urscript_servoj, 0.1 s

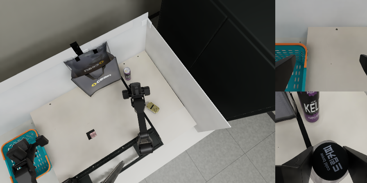R joints -22 76 64 -38 0 -1, 336 -420 168, 59 -24 -77, -36 -93 1, 37. L joints 1 72 80 -50 0 0, 350 289 275, 75 1 -66, 1 -100 0, 86. Camera 14 -247 1298, 25 -15 -96, -52 -86 0
servoj([-0.3869, 1.3310, 1.1220, -0.6677, -0.0042, -0.0178]) # right
rq_move(147) # right
servoj([0.0138, 1.2549, 1.4042, -0.8764, -0.0044, 0.0063]) # left
rq_move(1) # left

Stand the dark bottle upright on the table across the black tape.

servoj([-0.2610, 1.2614, 1.1808, -0.7965, -0.0039, -0.0149]) # right
rq_move(159) # right
rq_move(0) # left
